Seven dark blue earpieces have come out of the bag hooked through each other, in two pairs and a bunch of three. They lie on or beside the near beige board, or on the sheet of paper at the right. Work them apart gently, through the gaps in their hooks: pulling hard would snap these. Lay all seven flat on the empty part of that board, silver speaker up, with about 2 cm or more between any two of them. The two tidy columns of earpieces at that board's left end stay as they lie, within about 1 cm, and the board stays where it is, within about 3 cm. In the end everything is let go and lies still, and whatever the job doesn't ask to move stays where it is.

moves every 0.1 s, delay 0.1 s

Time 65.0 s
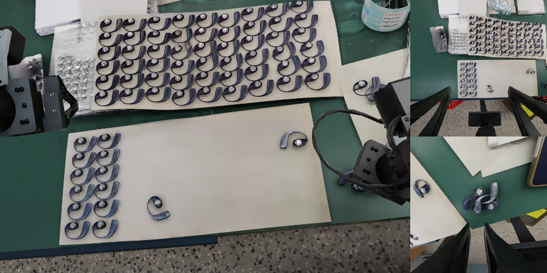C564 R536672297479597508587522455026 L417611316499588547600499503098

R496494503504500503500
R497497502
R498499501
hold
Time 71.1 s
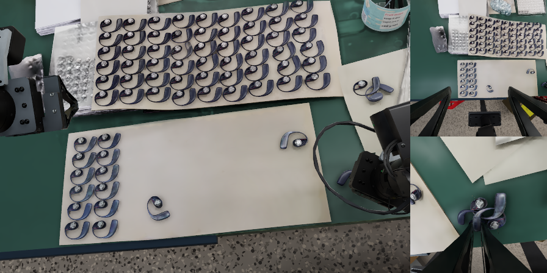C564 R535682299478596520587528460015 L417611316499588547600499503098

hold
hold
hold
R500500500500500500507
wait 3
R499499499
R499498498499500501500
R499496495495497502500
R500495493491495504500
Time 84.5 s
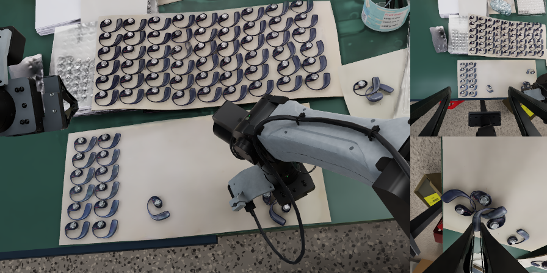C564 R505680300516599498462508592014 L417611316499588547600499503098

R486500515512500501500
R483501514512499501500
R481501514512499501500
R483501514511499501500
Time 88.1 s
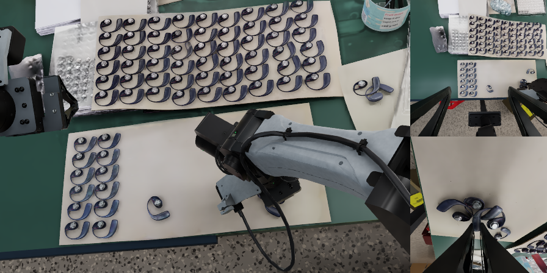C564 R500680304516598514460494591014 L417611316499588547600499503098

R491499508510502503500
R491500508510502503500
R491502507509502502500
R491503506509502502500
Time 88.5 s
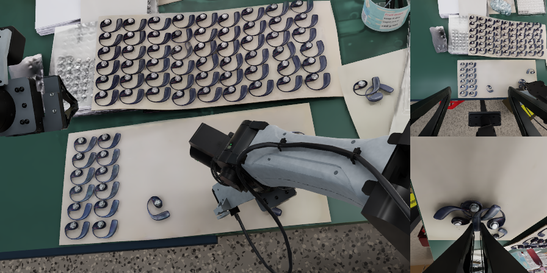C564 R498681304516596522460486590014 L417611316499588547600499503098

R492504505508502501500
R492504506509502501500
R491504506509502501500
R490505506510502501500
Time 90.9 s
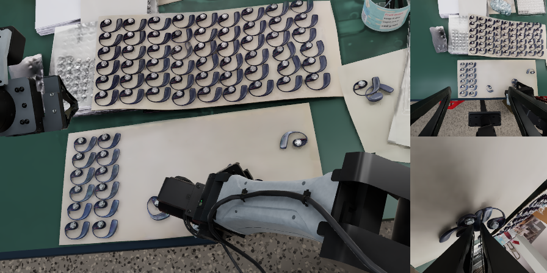C564 R485681306514583554454457578014 L417611316499588547600499503098

R500501512497493495500
R500501511496492494500
R501500512496492493500
R501500512496493493500
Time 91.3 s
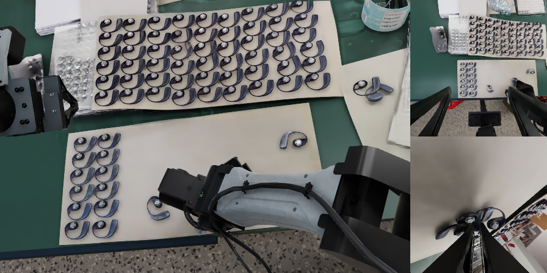C564 R486681308515584553449461576014 L417611316499588547600499503098

R502500511496492493500
R502501511496492493500
R503500511497492493500
R502500512497492493500
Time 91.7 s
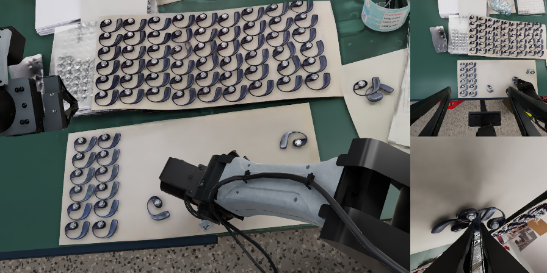C564 R487681311517584551440467573014 L417611316499588547600499503098

R502499512498492493500
R502499512498493493500
R502499513499493492500
R503499513499493492500
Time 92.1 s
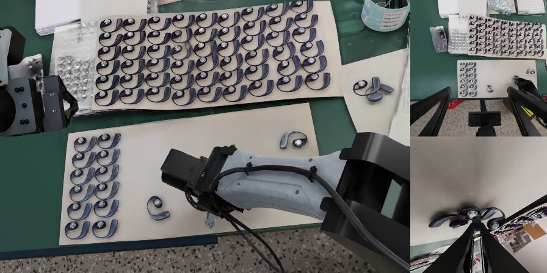C564 R488680313518585550434473570014 L417611316499588547600499503098

R503499513499494492500
R505498514500494492500
R504498515500493491500
R505498515500492491500
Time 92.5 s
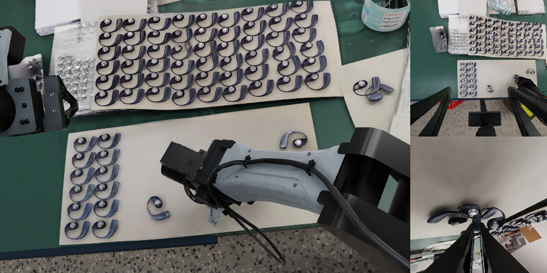C564 R489679315520584550429477567014 L417611316499588547600499503098

R505498515500492491500
R505498515500492491500
R505497516501492490500
R504497516501492490500
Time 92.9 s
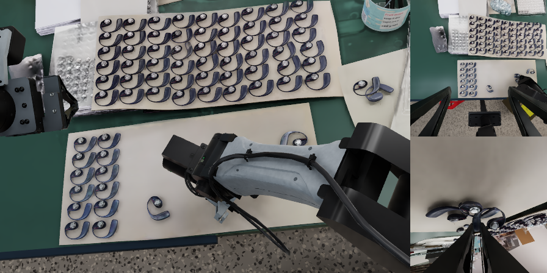C564 R490679317522584550423483562014 L417611316499588547600499503098

R505498516501493490500
R504498516501493491500
R504497517502493491500
R503497517502493491500
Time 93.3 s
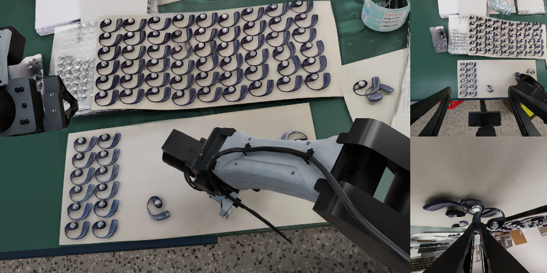C564 R491678320524582552418489556014 L417611316499588547600499503098

R502497517503493491500
R502498515502494493500
R503498515502494493500
R503497516503493492500
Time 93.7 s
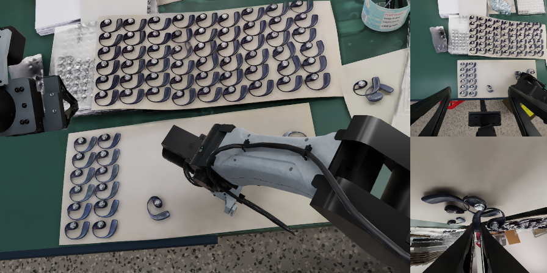C564 R491677322525581553414494551014 L417611316499588547600499503098

R503497518503493492500
R502497517503493492500
R501498515503495494500
R499498513503497496500
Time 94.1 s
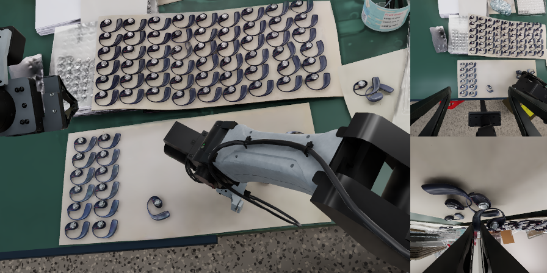C564 R492677324527579555411499545014 L417611316499588547600499503098

R498499511503499498500
R498499511503499499500
R499499510503500499500
R499499510503500499500
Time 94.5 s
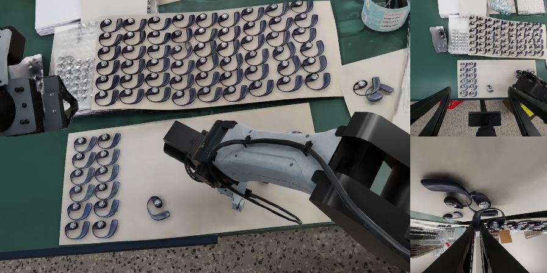C564 R492676325527578556410500544014 L417611316499588547600499503098

R500500508
R500500505
R500500502
hold
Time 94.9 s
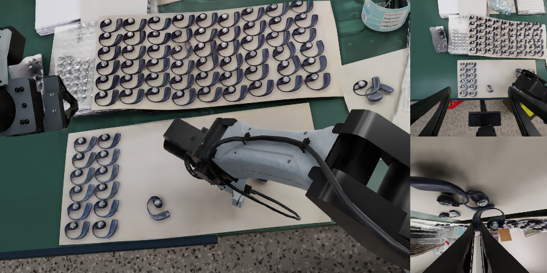C564 R492676327528577558410500544014 L417611316499588547600499503098

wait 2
R500492500
R500484500499501501500
R491478496494504507500
R483475492490508513500
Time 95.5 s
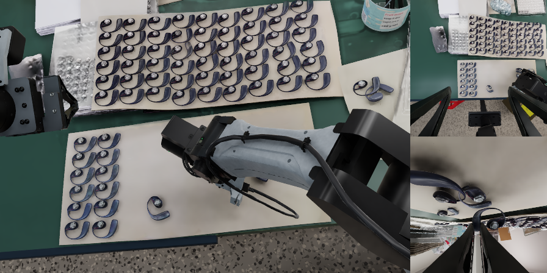C564 R491674328527577558410499544014 L417611316499588547600499503098

R471483486486512518500
R465495480483514519500
R477508478485511513500
R478517475483512511500
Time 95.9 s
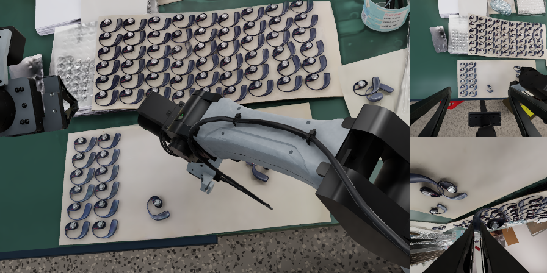C564 R480667329517584551416486552014 L417611316499588547600499503098

R473516472481513512500
R472510477485511512500
R468508476484512513500
R467509473482513513500
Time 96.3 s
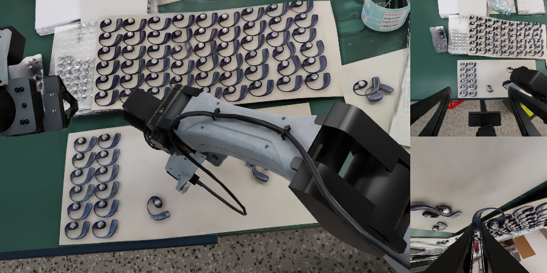C564 R472671325512592537424484563014 L417611316499588547600499503098

R471509477485511511500
R469511475483512511500
R467511472481514511500
R471508477484512510500
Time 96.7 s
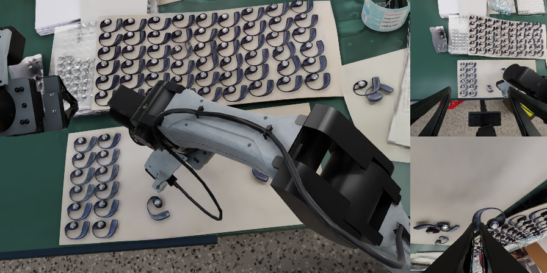C564 R461673323504596526433483572014 L417611316499588547600499503098

R471511474482513510500
R474513473481513509500
R472512475482512509500
R477515476482511509500
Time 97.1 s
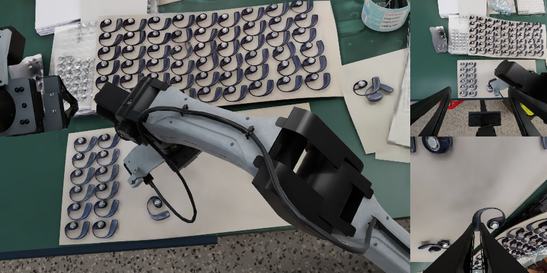C564 R452676321496599515443485581014 L417611316499588547600499503098

R482515476483511508500
R484514479484510507500
R484512483486509507500
R486509486488507506500
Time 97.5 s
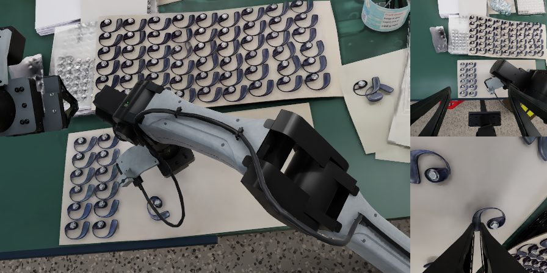C564 R448681317492600505450492587014 L417611316499588547600499503098

R490507488489506506500
R491507489491506505500
R493508490492505505500
R495511491492505504500
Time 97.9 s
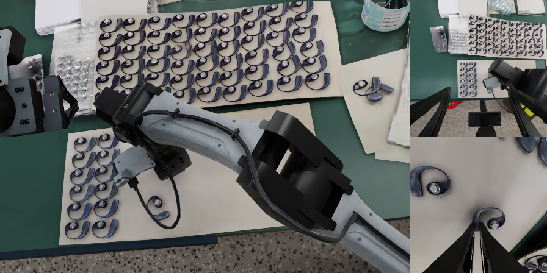C564 R446682316489599500453495588014 L417611316499588547600499503098

R497513491491505504500
R497510492492504503500
R498508492493503502500
R497506491494503502500
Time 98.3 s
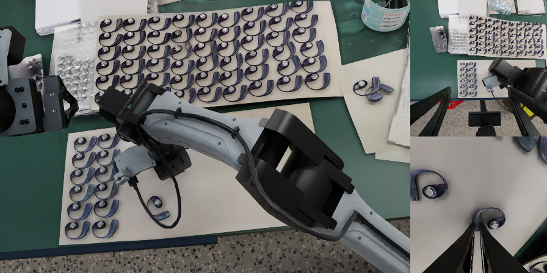C564 R446684316487599498456496589014 L417611316499588547600499503098

R497505491494502502500
R497505491494502502500
R498505490494502502500
R499505492495502501500
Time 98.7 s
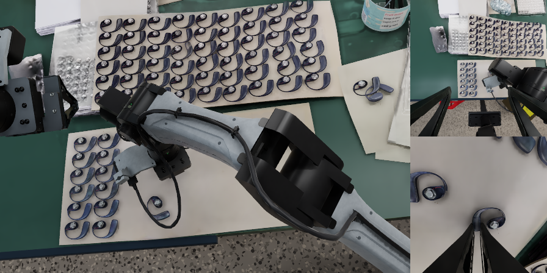C564 R445684315486599497456497590014 L417611316499588547600499503098

R500504494497501500500
R501504495
R501504496
R501504496
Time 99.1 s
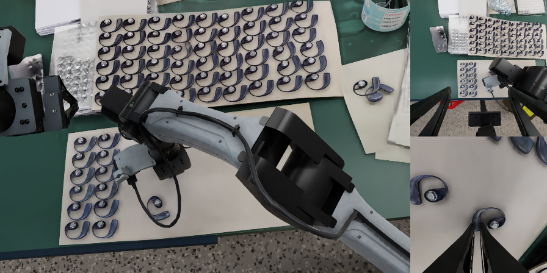C564 R445684315485599495458498591014 L417611316499588547600499503098

R501504496
R501504496499500499514
R501504496499500499507
R502504495
R504504493498499498500
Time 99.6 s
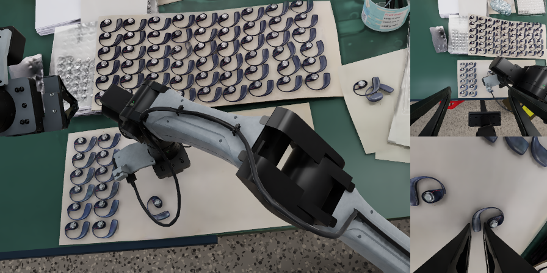C564 R445684315484599495459498591021 L417611316499588547600499503098

R503504494
R503504494
R503504494
R503497494
R503491495
R503487495
R503484495499500498500
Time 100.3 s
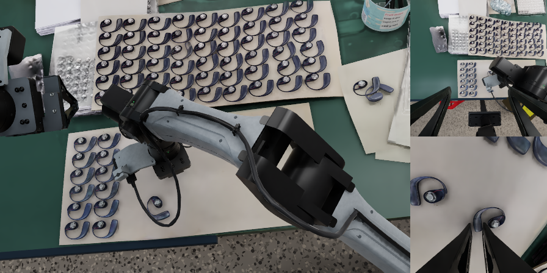C564 R445684315484599494459499591021 L417611316499588547600499503098

R501479498499508499500
R501476498498516498500
R506475499497522498500
R511475500496525498500
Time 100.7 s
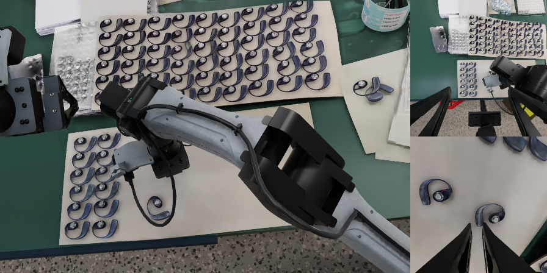C564 R446681314486599492467502594021 L417611316499588547600499503098

R518478500496527498500
R522476500497528499500
R522470505499529501500
R516466509501529504500
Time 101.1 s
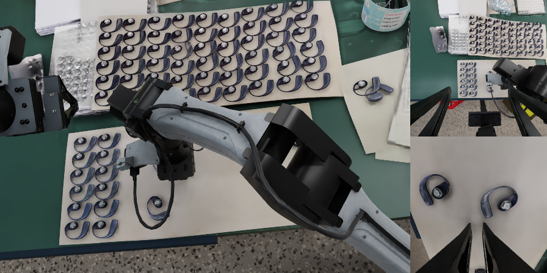C564 R453683311492599488493512599021 L417611316499588547600499503098

R513467511501528504500
R513471509501528503500
R514474508501528503500
R516475507500528502500
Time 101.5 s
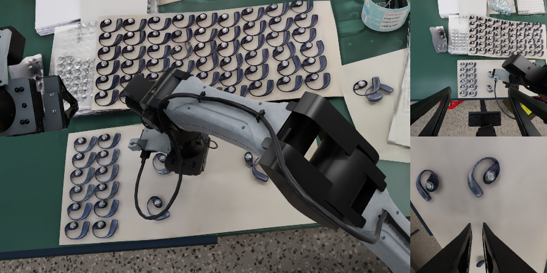C564 R460680312490599487525515596021 L417611316499588547600499503098

R516474508501528503500
R515473509501528503500
R516474509501528502500
R515474509501528502500
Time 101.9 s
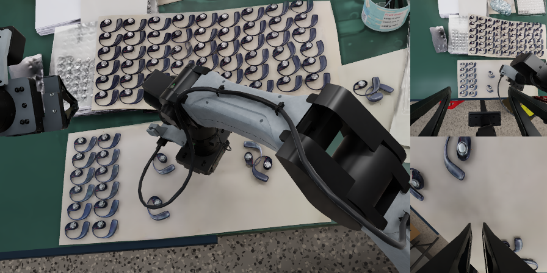C564 R467679312490598486551518584021 L417611316499588547600499503098

R516475508501528502500
R517476508501528501500
R517476508501528501500
R517476509501528501500
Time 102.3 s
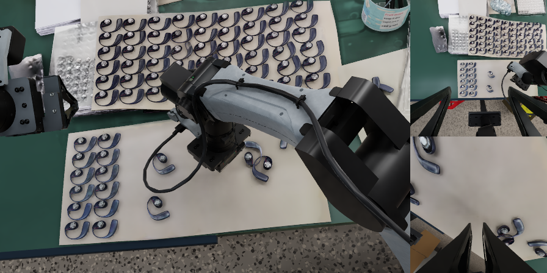C564 R473678312489598485570519568021 L417611316499588547600499503098

R518477508501528501500
R518478508501527501500
R518478508501527500500
R518478509501527500500
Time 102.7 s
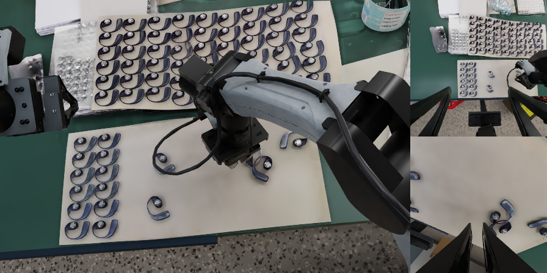C564 R480677312488598484587518545021 L417611316499588547600499503098

R518479508501528500500
R519479507501528499500
R520479507501527499500
R519480508502527499500
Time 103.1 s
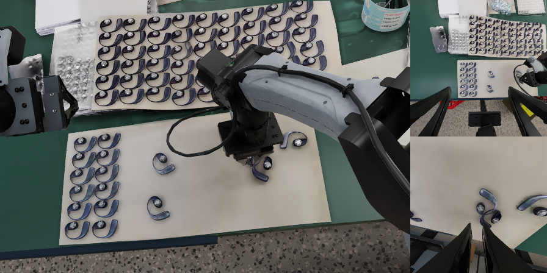C564 R487675313487598483598516515021 L417611316499588547600499503098

R520481508502526499500
R517481508502523499500
R514481508502519499500
R511484507502518499500
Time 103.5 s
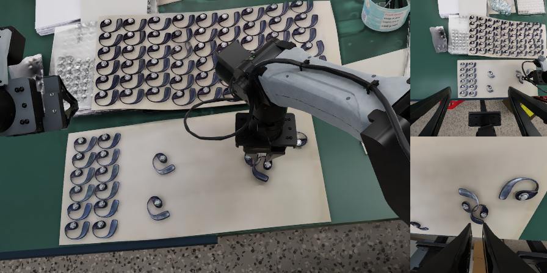C564 R492674314485597483599513490021 L417611316499588547600499503098

R511486505502518499500
R511487503502518498500
R507488505503515499500
R503490507504513500500
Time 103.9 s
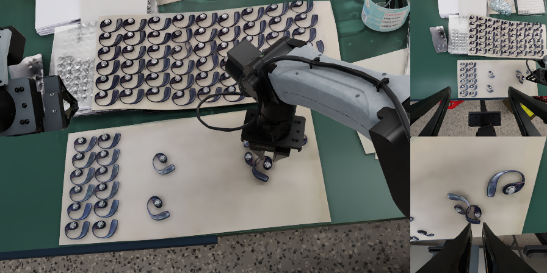C564 R495675313485597482596510475021 L417611316499588547600499503098

R502490507505508500500
R501489507505505501500
R501487507506502501500
R501486507506501501500
